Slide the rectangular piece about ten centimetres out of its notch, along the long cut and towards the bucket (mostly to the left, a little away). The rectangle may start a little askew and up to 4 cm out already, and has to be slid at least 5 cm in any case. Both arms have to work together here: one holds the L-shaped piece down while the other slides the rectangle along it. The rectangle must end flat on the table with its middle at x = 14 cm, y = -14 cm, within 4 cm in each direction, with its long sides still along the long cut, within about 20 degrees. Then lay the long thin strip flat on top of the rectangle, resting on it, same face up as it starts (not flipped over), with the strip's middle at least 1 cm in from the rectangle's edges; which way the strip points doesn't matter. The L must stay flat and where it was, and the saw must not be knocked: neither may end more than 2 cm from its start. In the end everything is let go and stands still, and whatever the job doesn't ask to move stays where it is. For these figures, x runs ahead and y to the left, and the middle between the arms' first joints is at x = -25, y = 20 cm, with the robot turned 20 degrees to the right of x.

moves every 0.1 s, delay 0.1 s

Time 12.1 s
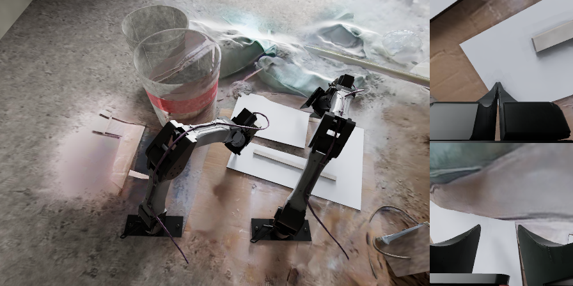C558 R606718435479580557577550459058 L522720379529591530570501429000

R445504506498491516500 L504512494498503500500
R446504506498491516500 L504512494498503501500
R435503506498490518500 L504512494498503501500
R423502505497489521500 L504512494498503501500
R424503505497489521500 L504512494498503501500
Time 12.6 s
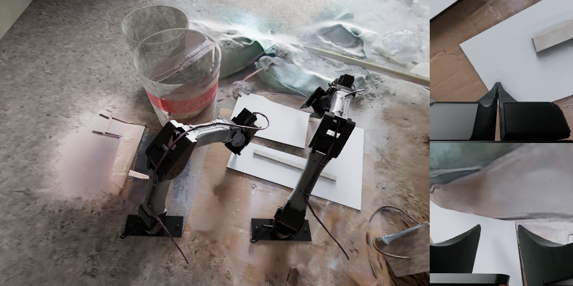C558 R606718435479580557577549459058 L522720379529591530570501429000

R425503504497489520500 L504512494498503501500
R425503504497489520500 L504512494498503500500
R425503504497489521500 L504512494498503500500
R426503504497489521500 L504512494498503501500
R426503504497489521500 L504512494498503501500
R427503505497489521500 L504512494498503500500
R427503504497489521500 L504512494498503501500
R427503505497489521500 L504512494498503501500
R427503505497489521500 L504512494498503501500
R427502505497489521500 L504512494498503500500
R427502505497489521500 L504512494498503500500
R427502505497489521500 L504512494498503501500
R500500500500500500500 L504512494498503501500
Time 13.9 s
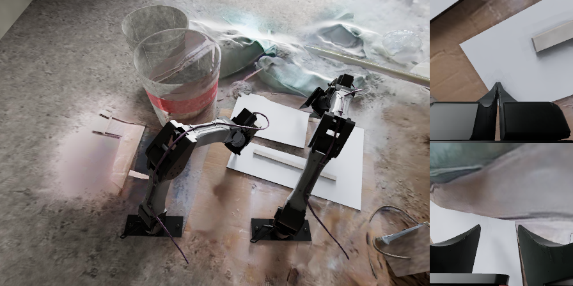C558 R606718435479580556577549459058 L522720379529591530570501429000

L504512494498503501500
R494500500 L504512494498503500500
R493501500 L504512494498503500500
R494496499 L504502495499500499514
R495491499 L503492496499498498508
R499480498 L503473501501492494520
R504468499 L503454506502487490513
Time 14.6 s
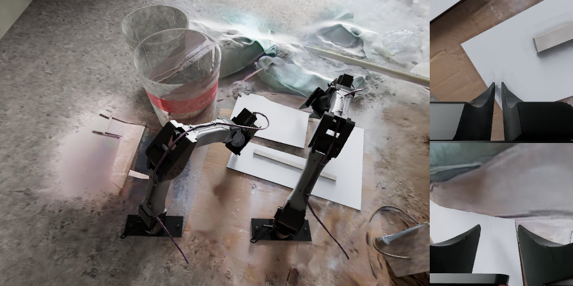C558 R605718432478582553576548456058 L522720379528592529572501430013

R514467498504499500500 L506448523505484487526
R521474495506499500500 L511447540508482485517
R524485489504499500500 L510455544508484486509
R527488485504499500500 L506468546507484488515
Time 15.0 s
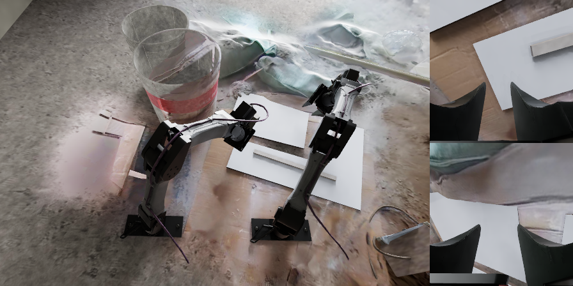C558 R608711429477582552576549456058 L523709385531588536581495441039

R527488486505499499500 L507479547506486489515
R524488486505498499500 L508486552505486490509
R522489484504498500500 L507493554504486491516
R521490483503498500500 L507493554505486491515
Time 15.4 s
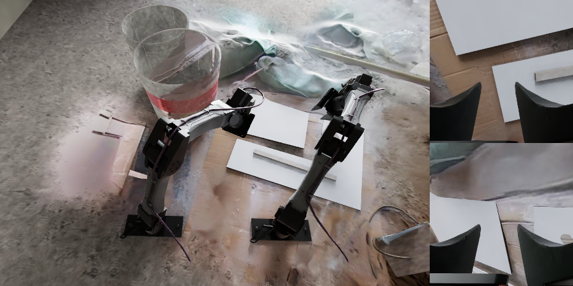C558 R616711425478582553576548456058 L524706397533584543587491451057

R520490484504498500500 L508491553505486490508
R517493488504498500500 L507491554506485490517
R513497491503498500500 L506493554506484489517
R508499493503498501500 L504494550505485490509
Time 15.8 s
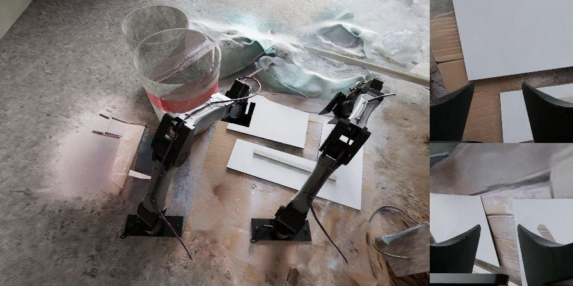C558 R623711419479582553576548456058 L526707412533580550591485462080

R503505496502498501500 L500506541504488493500
R501510498 L498512534504492495500
R501506501 L498511524503495497500
R501503500502499501500 L497512517503497498500
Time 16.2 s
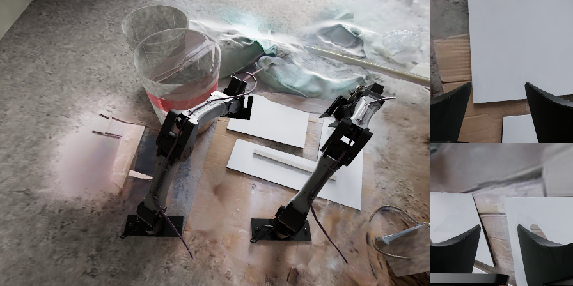C558 R624715417477582552576548456058 L525712422532578554594481471085

R502501500 L499508515503498497500
R502501500 L497509511502498498500
R501504500 L495517506
R501506499 L495520504
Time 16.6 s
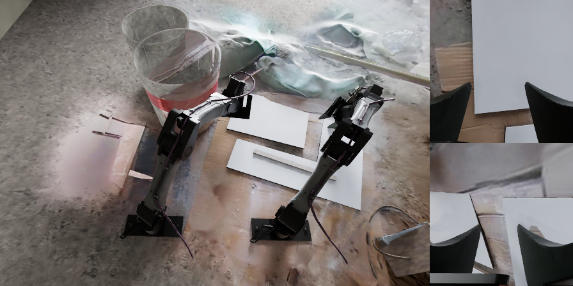C558 R623716417476582553576549457058 L525714425533575557594480472085

R501508498500500500500 L496519503
R501508499 L497514503
R501510498 L497511504
R500512498 L497512504
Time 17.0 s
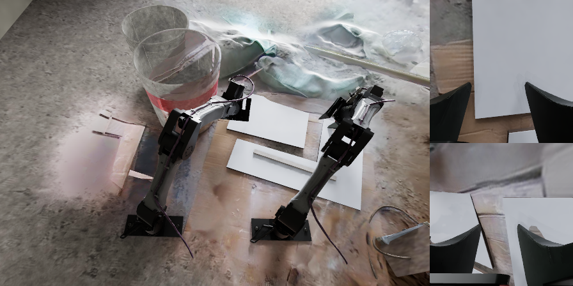C558 R623716417476581553576550458058 L525718425533576557594480472085

R500514497 L497514504
R500514497 L497515503
R500514497 L497512503
R500514497 L496511502
